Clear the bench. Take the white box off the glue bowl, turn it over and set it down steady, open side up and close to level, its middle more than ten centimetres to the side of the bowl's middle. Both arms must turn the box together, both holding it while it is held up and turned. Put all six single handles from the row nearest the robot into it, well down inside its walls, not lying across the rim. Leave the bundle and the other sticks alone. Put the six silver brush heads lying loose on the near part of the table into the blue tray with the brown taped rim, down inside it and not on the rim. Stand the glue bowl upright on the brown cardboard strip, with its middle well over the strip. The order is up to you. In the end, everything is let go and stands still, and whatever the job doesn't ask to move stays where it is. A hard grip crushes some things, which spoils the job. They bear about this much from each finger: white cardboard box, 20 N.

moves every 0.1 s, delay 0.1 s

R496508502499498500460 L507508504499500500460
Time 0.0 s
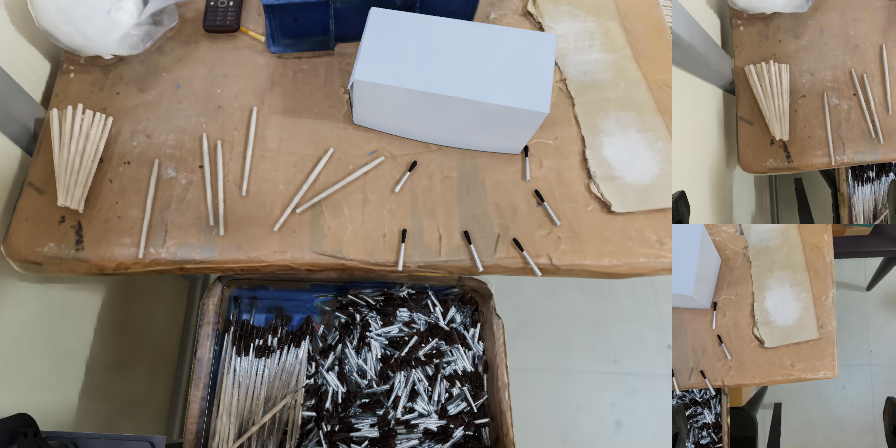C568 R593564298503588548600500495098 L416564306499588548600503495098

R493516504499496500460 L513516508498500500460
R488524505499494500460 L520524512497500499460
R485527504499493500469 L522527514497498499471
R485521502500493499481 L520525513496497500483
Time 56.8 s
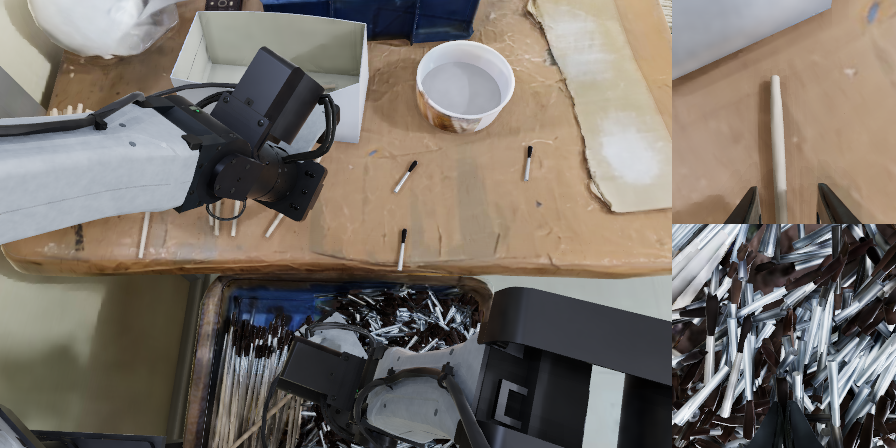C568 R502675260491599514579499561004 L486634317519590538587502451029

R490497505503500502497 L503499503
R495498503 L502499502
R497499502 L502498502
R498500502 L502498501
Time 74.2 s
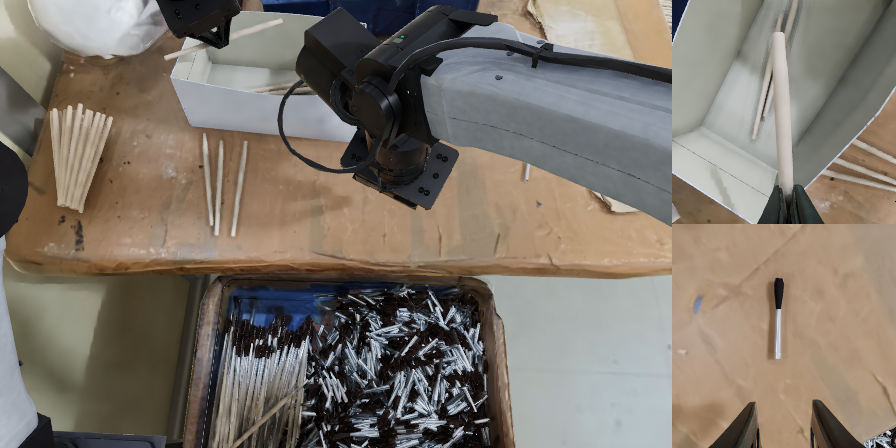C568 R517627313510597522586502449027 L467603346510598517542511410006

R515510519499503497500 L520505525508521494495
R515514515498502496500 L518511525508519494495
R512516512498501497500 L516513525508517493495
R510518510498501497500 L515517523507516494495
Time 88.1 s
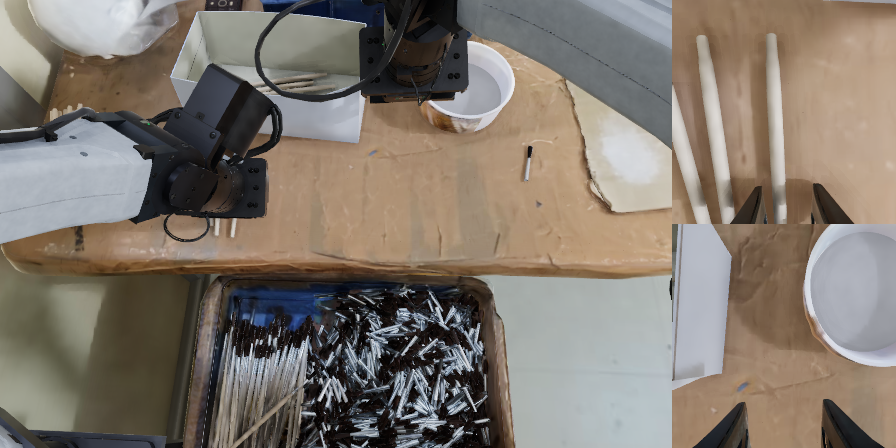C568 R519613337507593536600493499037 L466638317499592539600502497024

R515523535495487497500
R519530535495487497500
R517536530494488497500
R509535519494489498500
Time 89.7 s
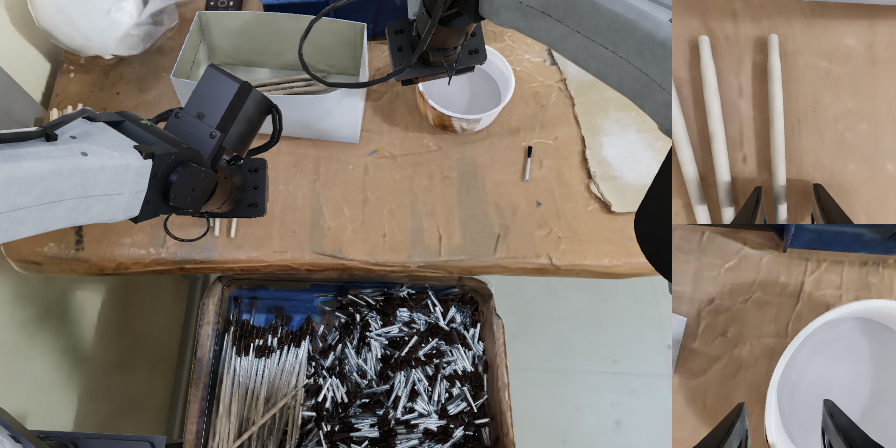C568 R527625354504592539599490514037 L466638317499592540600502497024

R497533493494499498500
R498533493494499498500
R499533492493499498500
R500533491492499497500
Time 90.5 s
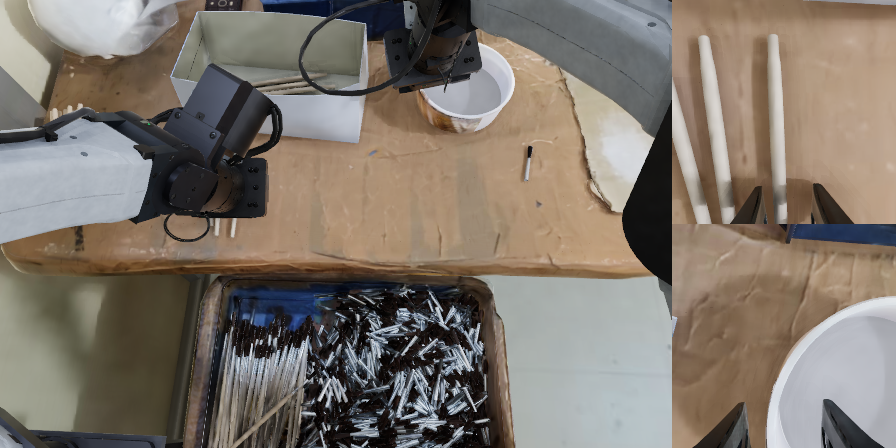C568 R527630353505593536598489514037 L466638317499592540600502497024

R498506497
R498501499
R498501499
R498501499
R498501499
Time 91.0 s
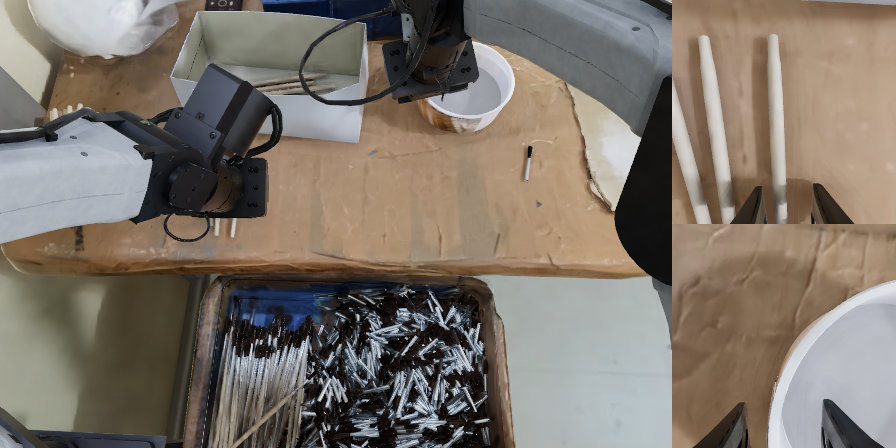C568 R527633352506594534598488515037 L466638317499592540600502497024

hold
hold
hold
hold
R500500500500500500462 L499502500499501500475
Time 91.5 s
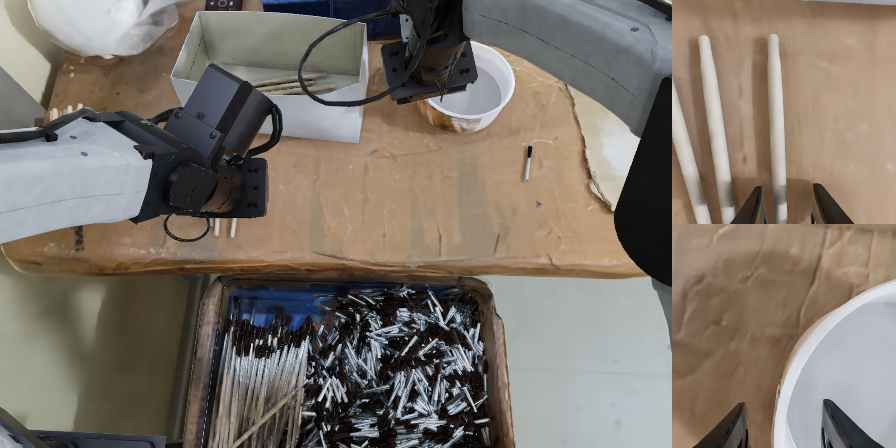C568 R526633352505594534598489515037 L466638317499592540600502497024

R500500500500500500462 L500502500499501500475
R500500500500500500486 L502501498499501499494
R501500500500500500495 L502502497498502499495
R501500500500500500495 L502502497498502499495
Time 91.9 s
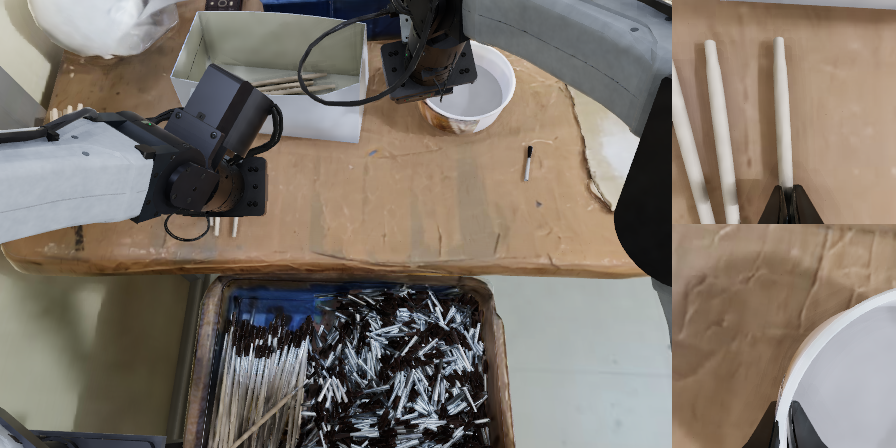C568 R526633352505594534598489515006 L466638317498591540600503498006

R501500500500500500495 L502502497
R500483503502500501495 L506482496501503497495
R498466505504500502495 L508462496503504496495
R499455504504500502495 L508449490503511496495
R498444507505500502495 L512437489505517495495
R498439510507501503495 L516433493506524495495
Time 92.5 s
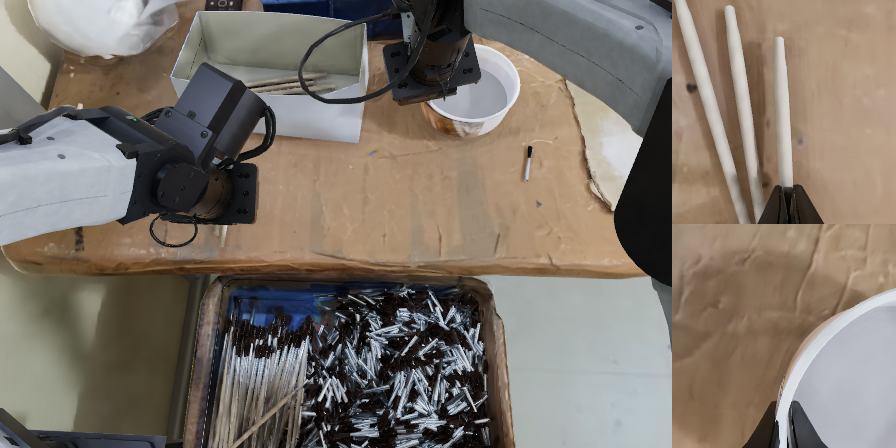C568 R527630350506595530598488516006 L463634312496593536600506495006

R499441510508501502495 L518434495505529496495
R511451506507501502495 L518439501504531497495
R521457504506501501495 L517441506504532497495
R534463501506500501495 L518444515504533496495
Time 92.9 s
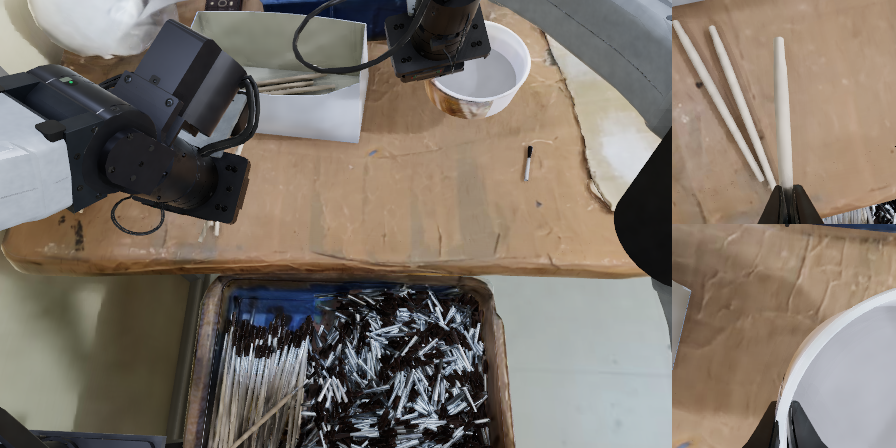C568 R527622350506595530598489516006 L465621308503595532596507471006

R546465498505501501495 L515446522504532496495
R540466502506501501495 L513458519505525496495
R539469502507500501495 L512465522503525497495
R539473500507499501495 L511465526502526497495
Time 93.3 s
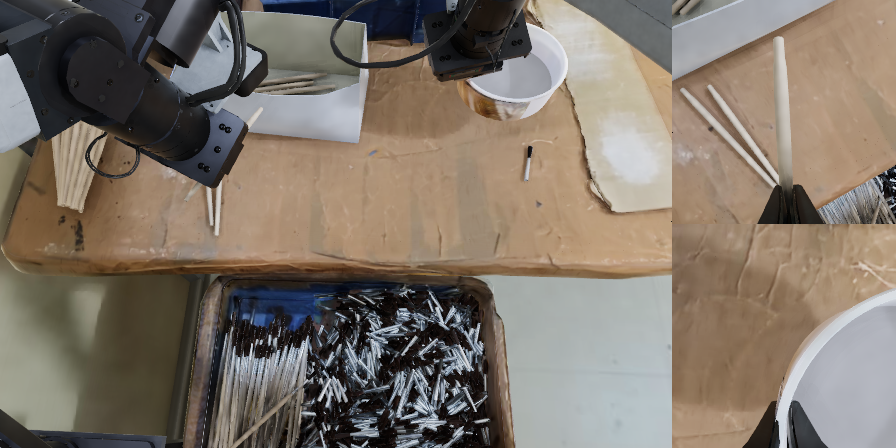C568 R538620348507596529598489514006 L468609313511595530585506448006

R531474498505498501495 L510467526504521496495
R535473500506499501495 L511466528505523495495
R538474500507499501495 L511465530504526496495
R532474499506499501495 L510468528505522496495
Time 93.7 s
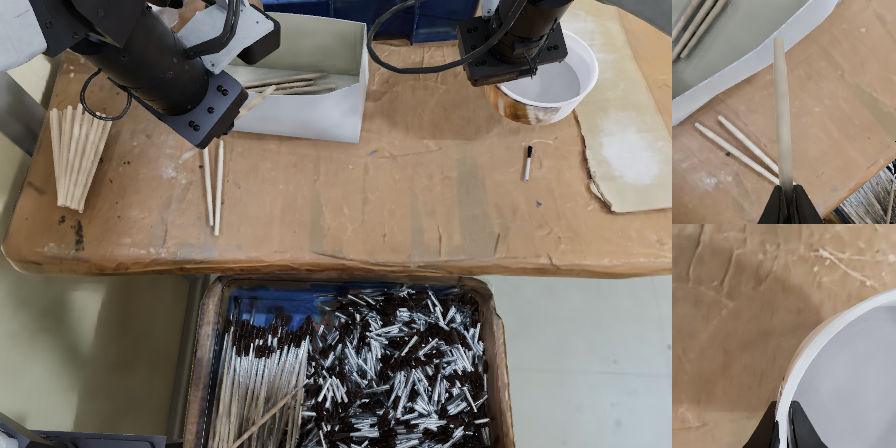C568 R547621346506596528598489515006 L470604321515596525574505433006

R536475499507499501495 L510471531505524495495
R538477499507499501495 L511471533504526496495
R531477498506499501495 L510474530505521495495
R535479499507499500495 L510482531506523494495
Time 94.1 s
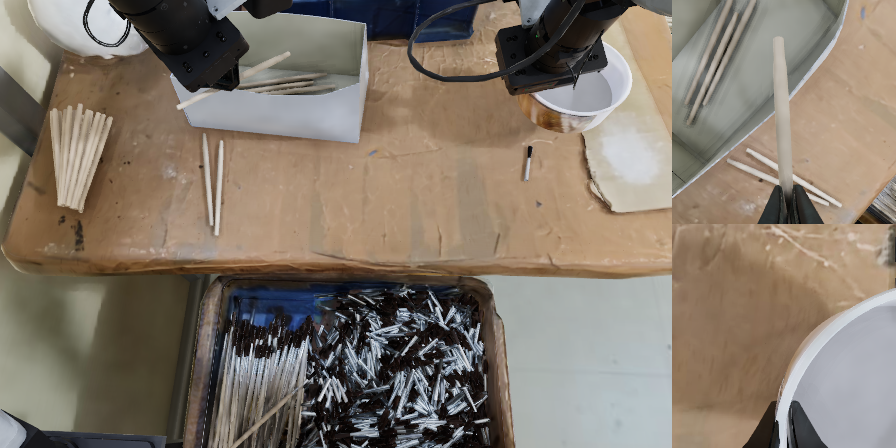C568 R558622344506596528598490515006 L471601331520596520560504420006

R537481499507498500495 L510485533506526494495
R531479498506498500495 L508485528506521494495
R531480499507499500495 L508496525505521494495
R529481500508498500495 L509501524505521494495
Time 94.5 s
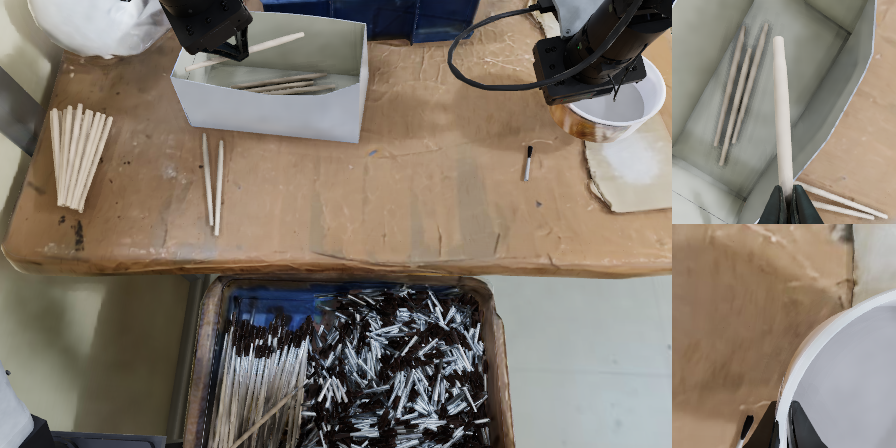C568 R568624342506596528598490514006 L473602341524596516544504410006

R528482498507498500495 L509504525506521494495
R525484500506499500495 L508512522505519494495
R520486502507499500495 L508514520505517494495
R517488502507499500495 L509515521505516493495
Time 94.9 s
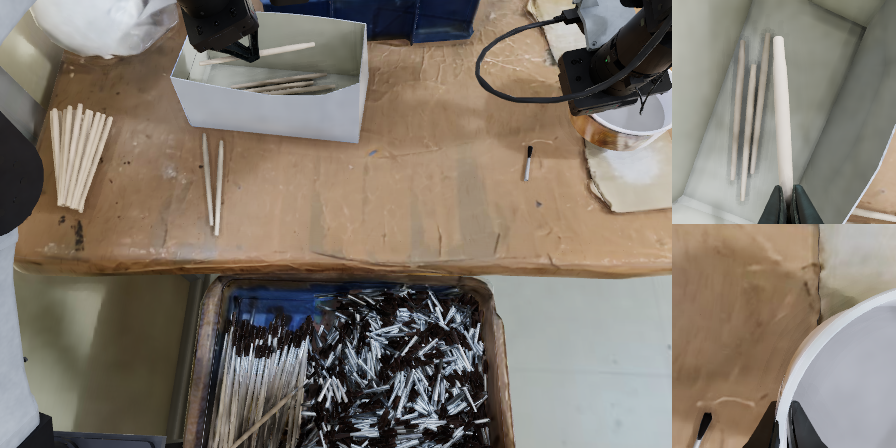C568 R575627341506596528598490515006 L474611348527596511528503404006

R513491502506499500495 L509517522506514493495
R510490504506499500495 L508516520506512493495
R507489506507500500495 L508511516506510493495
R507489505506500500495 L507503512505509493495
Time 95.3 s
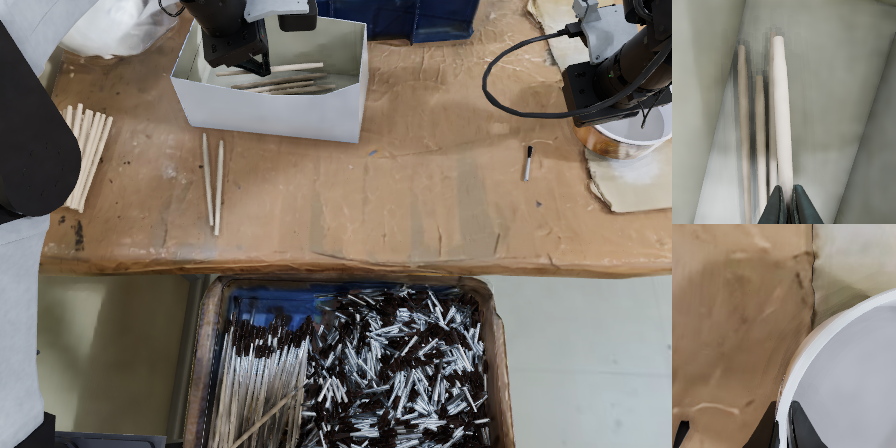C568 R577631340505595529598490516006 L475624353530595508518503402006

R507489504505500500495 L506501509504507493495
R507489504505500499495 L505501508503506494495
R507490503504500499495 L504500508503505494495
R507491503503501499495 L504499507503505494495
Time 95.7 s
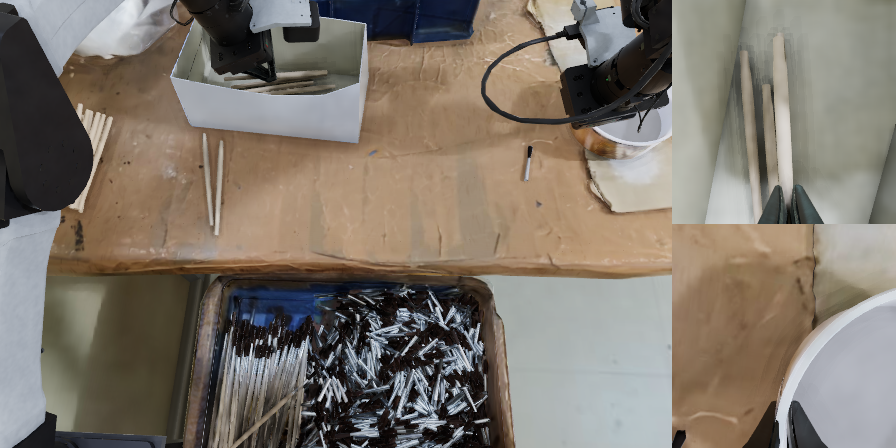C568 R577632341505595531598490516006 L476629355531595508513504401006

R507492502503501500495 L504496507504504494495
R507493502503500500495 L504495506504504494495
R507494502 L504497504502504495495
R507495502 L503498503501504495495
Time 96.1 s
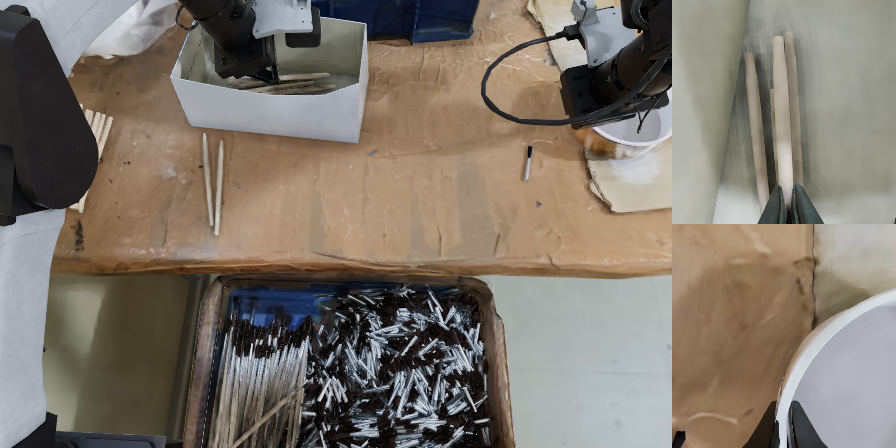C568 R577632341505595532598490516006 L477632356532594509511505401006

R507495502 L503497503501504495495
R507496502 L503492504502503494495
R507496502 L503487505503503494495
R507495502 L503487505503503495495
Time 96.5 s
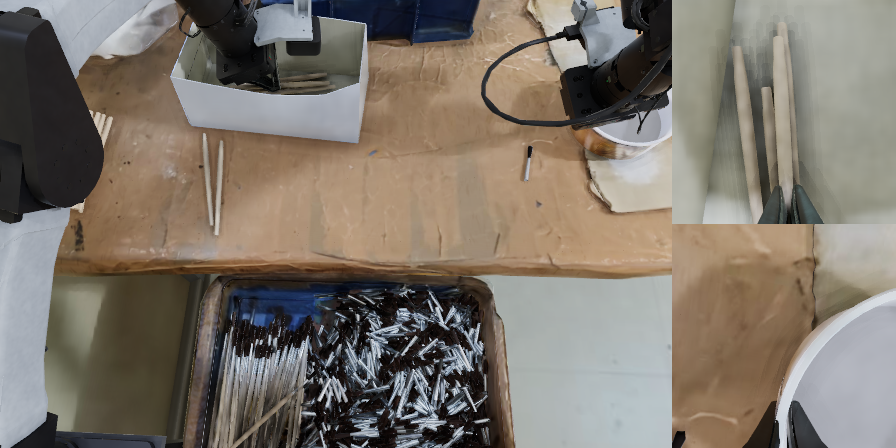C568 R577632341505595532598490516006 L477634356532594507510503401006

R507495502 L504487505503502495495
R507495503 L504487505503502495495
R507496502 L503487505503502495495
R506496502 L503488505503501496495
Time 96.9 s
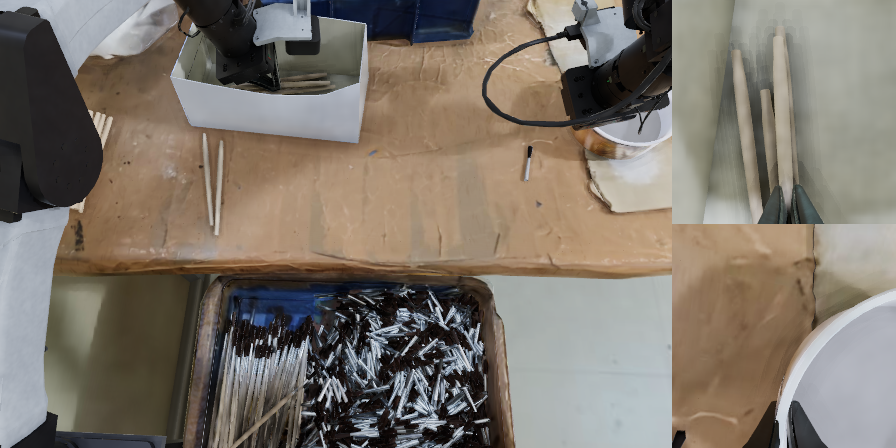C568 R577632341504594533598490516006 L477634356534594506509503400006

R505497502 L502489505503501497495
R505497501 L502490504503500499495
R504497501 L501492502
R504497501 L501494501
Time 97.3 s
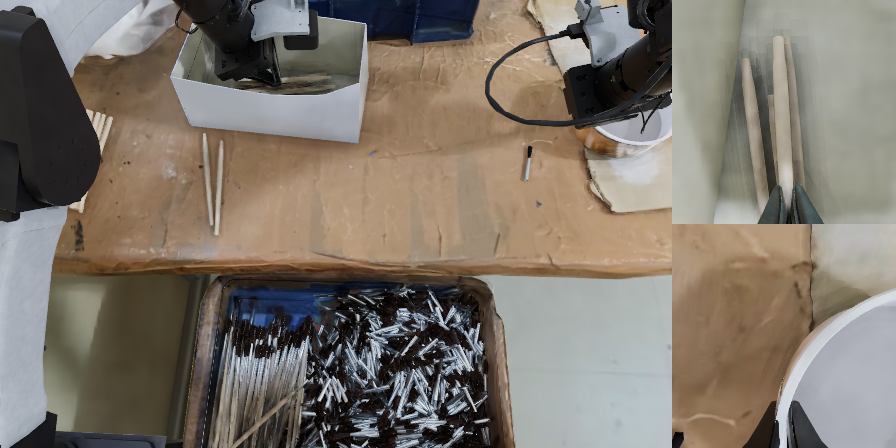C568 R577632341503594534598491516006 L477633357537593507508504400006

R503497500 L500494500
R502497500 L500494500
R501497500 L500494500
R500497500 L500495500
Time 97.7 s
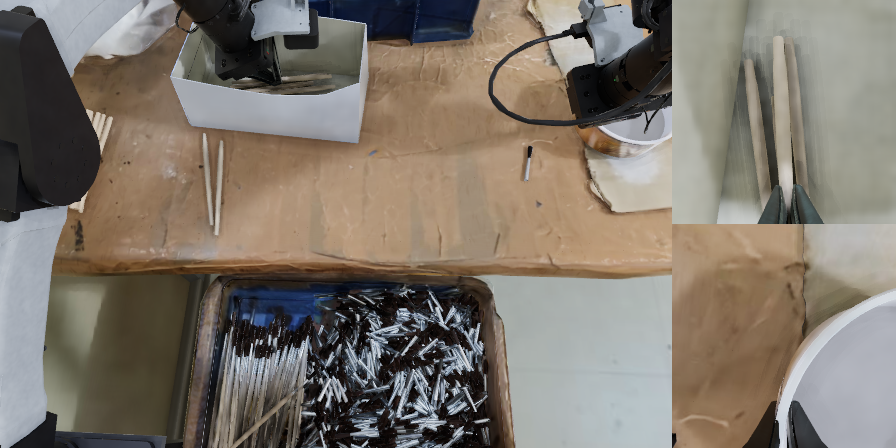C568 R578632341504594534598490516006 L477633357537593507508505400006

R498497500 L500494500
R498497500 L500495500
R497497501 L500496499
R497497501
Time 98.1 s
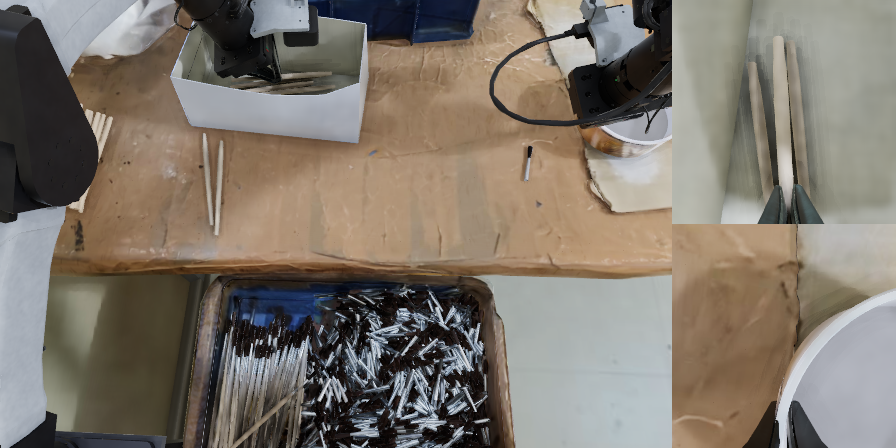C568 R579632341505594534598490516006 L478631357537592508508506400006

R497497501 L499502499
R497497501 L499504498
R498497501 L499504498
R499497501 L500504498
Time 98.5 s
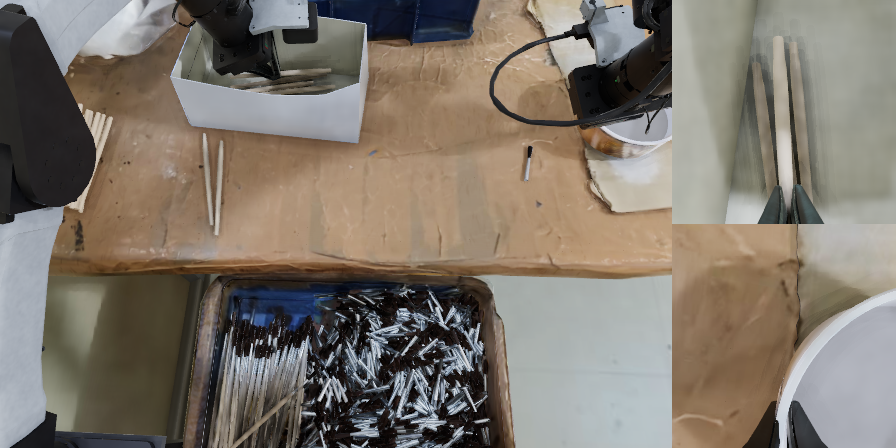C568 R579632341505594533598490516006 L477630357537592509508507401006

R499497501 L500504498
R499497502 L499503499
R500498502 L499503499
R500497502 L500502499
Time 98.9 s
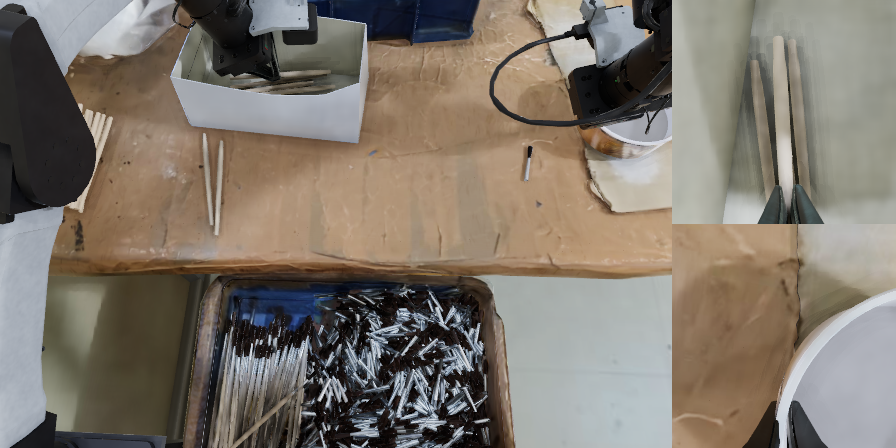C568 R579632341505594533598490516006 L477631357537593509508506401006

R499497502 L500502499
R499497502
R500498502
R500497502501501500527 L500499500500500500517
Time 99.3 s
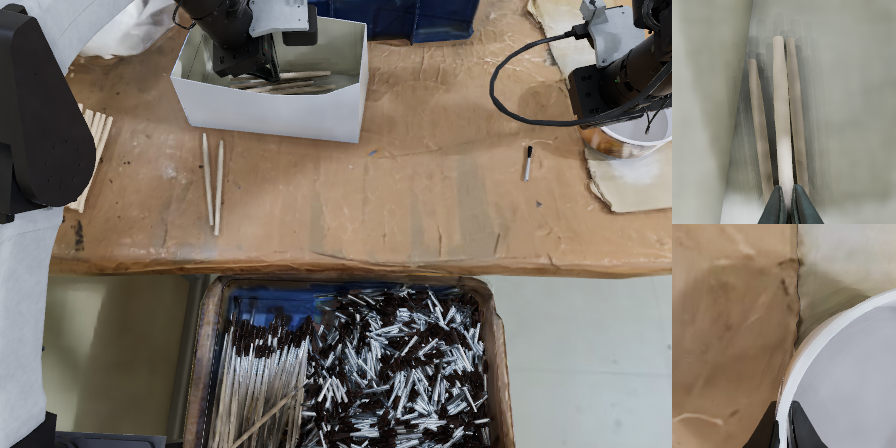C568 R579632341505594533598490516006 L477631357537593509508506401006

R500497502501501500527 L500498500500500500517
R499479506504500500517 L501484502500496500511
R498464509506500500500 L502471504501491500500
R496457507505500500500 L501455506503485500500
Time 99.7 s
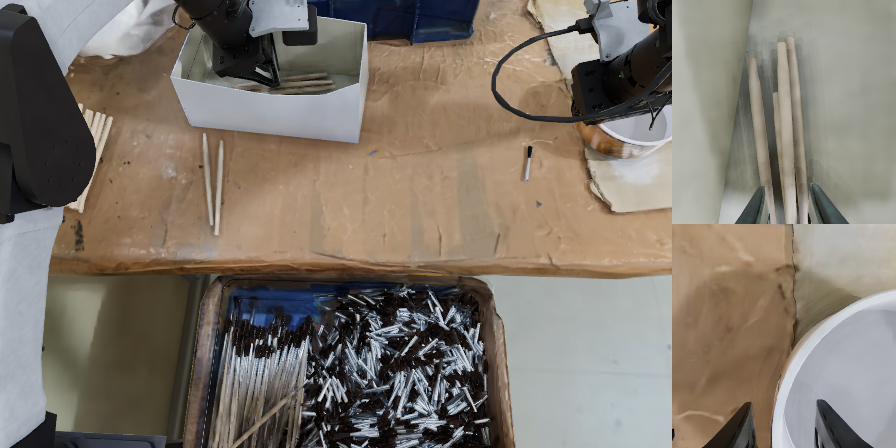C568 R579628342505594535598489515031 L477631357536593508510505401021

R495458503503500500500 L501445506505480500500
R491481496499502501500 L499443502505476500500
R488502492497504502500 L498447497505474499500
R486516487494506503500 L495462489502473499500
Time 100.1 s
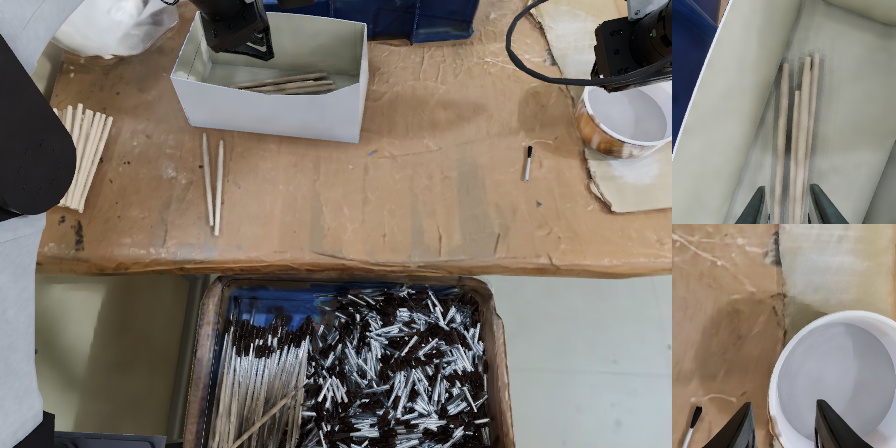C568 R578615343505592539599489513031 L476617358533592519529509405021

R485521483493508503500 L492477485500472499500
R484525479492509503500 L489489481499472499500
R484527475491510503500 L488493479500472499500
R485525475492511503500 L486494476501472499500
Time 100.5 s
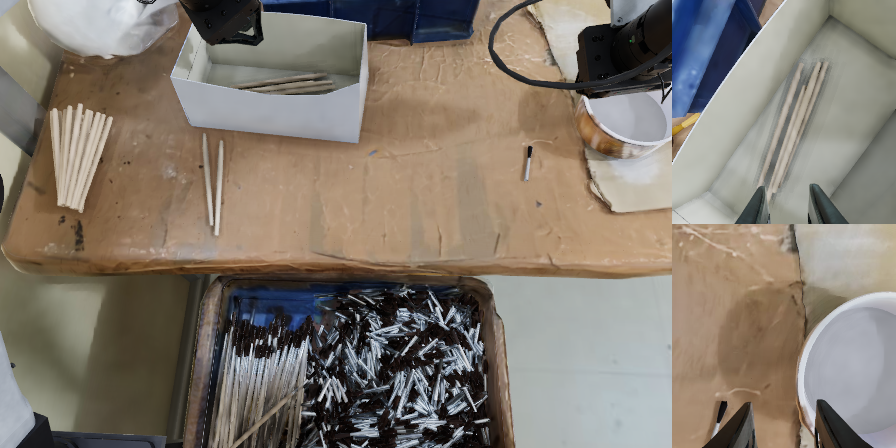C568 R574617340505593536599492507031 L473608353528591530554511416021

R486522476492511503500 L486494476501472498500
R486520476493511503500 L485497475502472498500
R486520476493511503500 L484500476503471498500
R485522476493512503500 L483504475503471497500
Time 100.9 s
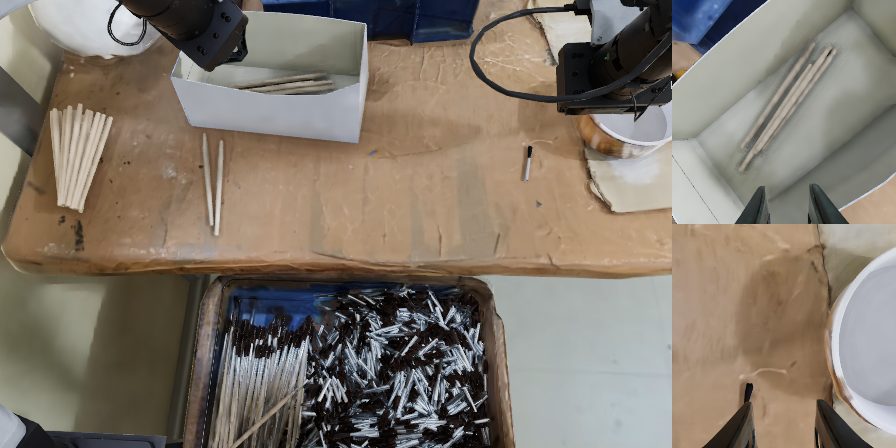C568 R569620335505595532600496497031 L469606345522589540575512434021

R485522476493512503500 L482506476503471497500
R485524475493512503500 L481510478503472497500
R485525476493511502500 L481512479504472497500
R487526478494510502500 L482517482505472497500
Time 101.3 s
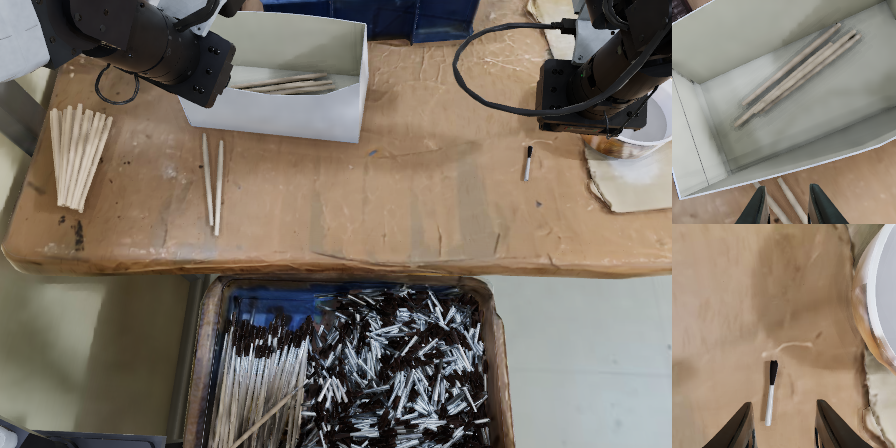C568 R564623330504596528599500486031 L464608337514586549590510457021

R489526481495509501500 L482521484505472497500
R494527485496507500500 L482526488505471496500
R496527487496505499500 L482530490505471496500
R499532488496503499500 L482534491506471496500
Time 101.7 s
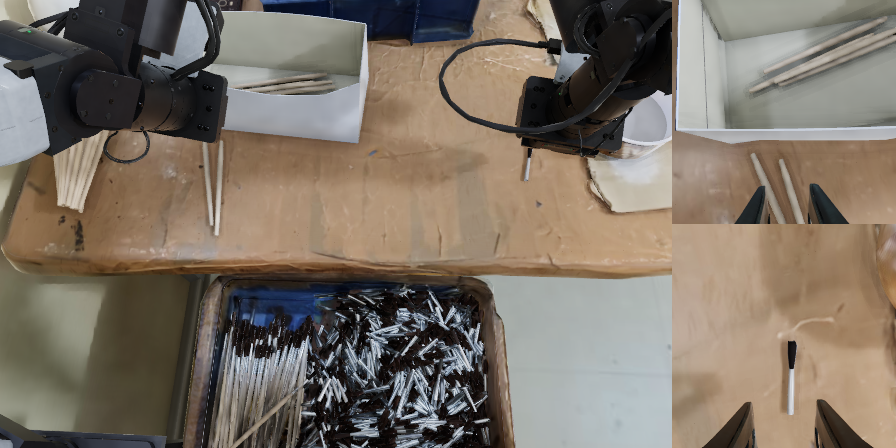C568 R560627327504596527598502478031 L459614332504582557598507483021

R500539488495501498500 L482536492506472497500
R503540489494500498500 L483536493505475498500
R505539489492499498500 L485534495504480499500
R506538489491499499500 L487534495501485501500
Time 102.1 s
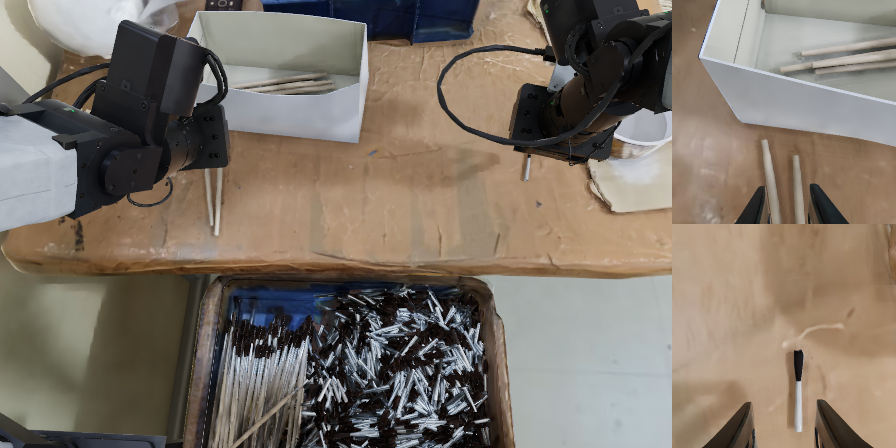C568 R560631328503595530597504476031 L456623331495576565600500508021

R505534488491499499500 L490534494498490503500
R504530487491499499500 L493530496498494503500
R504528487492499499500 L495527497498497504500
R504528487492499499500 L496525496497498504500
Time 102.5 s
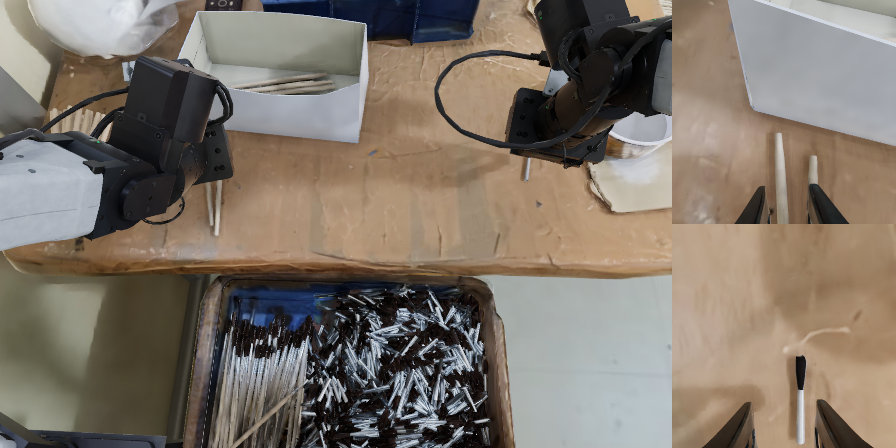C568 R559633328504596529597504476031 L454630330490575566598498518021

R504528487492499499500 L496521496496498504500
R504528486492499499500 L496519498496499504500
R503523488493499499500 L495519500497499504500
R502512494496499500500 L495520501497500504500
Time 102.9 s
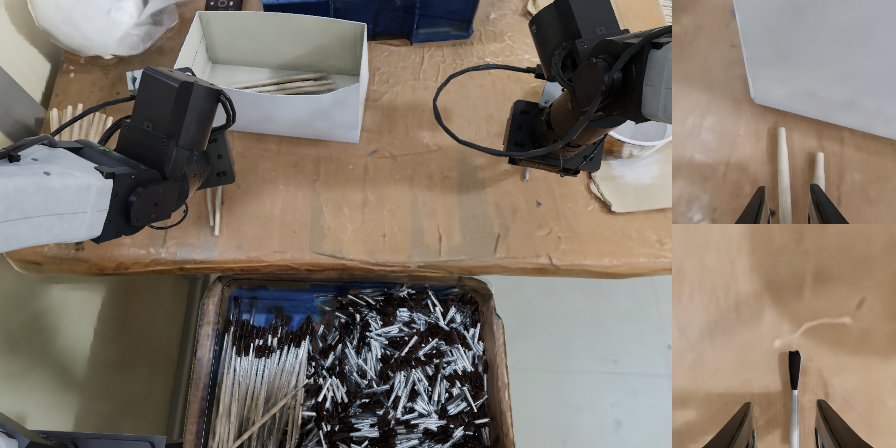C568 R560638326505597525597501476031 L454632330490575565598498518021

R500504499 L493521501496500505500
R500502499 L494519499495500505500
R500502499 L494517499496500505500
R501502499 L495514499497500504500
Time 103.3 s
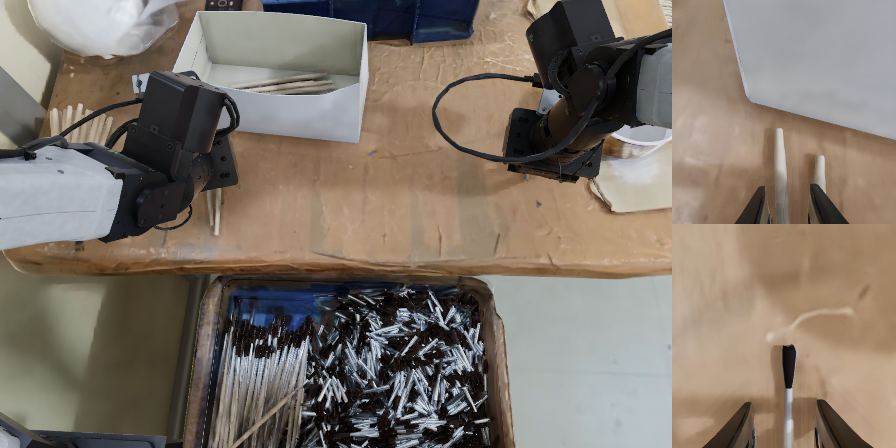C568 R560639325505597523597501477031 L454635331489575565598498518021

R501502499 L495513499497500504500
R501502499 L494513499496500504500
L494513498496500504500
R501502499 L495510500497500504500
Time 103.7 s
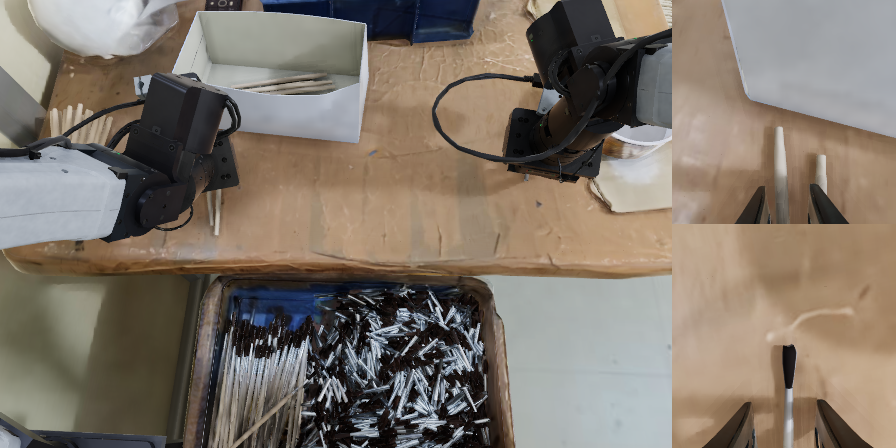C568 R560639325505597523597501477031 L454636331489576564598499518021

R501502499 L496505500499500503500
R501502499 L497502501
R501502499 L497502501
R501502499 L498502501
